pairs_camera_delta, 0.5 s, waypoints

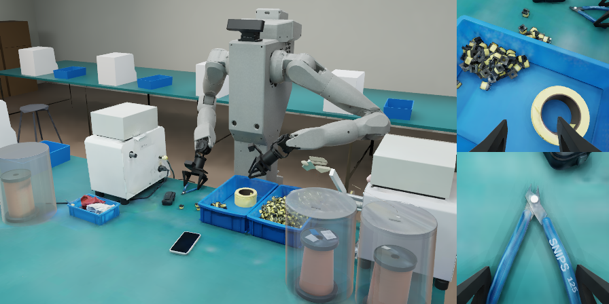R -185 171 2180, -28 92 -26, -89 -15 43, 75. L 99 97 1910, -71 64 30, 10 -34 94, 46. Camera 923, 0 -94 -34

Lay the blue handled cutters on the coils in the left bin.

R: position x=+0 y=+1 z=+0 rotation rx=+0.3 ry=+0.1 rz=-0.1 grip=-75 | L: position x=+0 y=+1 z=+0 rotation rx=+0.6 ry=+0.3 rz=-0.1 grip=+1
